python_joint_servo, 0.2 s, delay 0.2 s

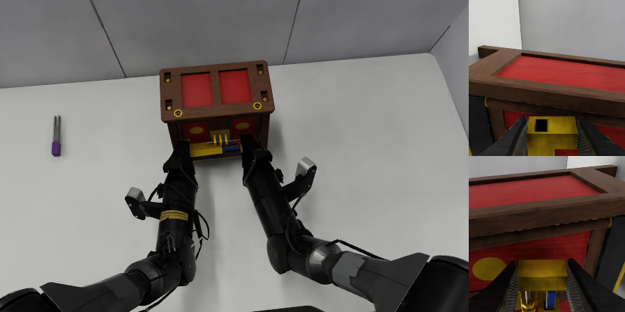R joints 46 120 -51 38 -53 74, 422 -48 132, 95 21 -24, -24 -1 -97, 35. L joints -45 118 -48 -45 -61 -74, 419 76 134, 97 -10 -22, 22 -1 97, 36. Camera 156 6 760, 37 -4 -93, -9 -100 1
right.servo_j([0.800, 2.088, -0.882, 0.670, -0.931, 1.296])
right.gripper.move(0.035)
left.servo_j([-0.790, 2.058, -0.841, -0.791, -1.063, -1.285])
left.gripper.move(0.036)

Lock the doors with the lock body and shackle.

right.servo_j([0.810, 2.080, -0.889, 0.662, -0.927, 1.299])
right.gripper.move(0.000)
left.servo_j([-0.819, 2.069, -0.888, -0.789, -1.013, -1.277])
left.gripper.move(0.000)
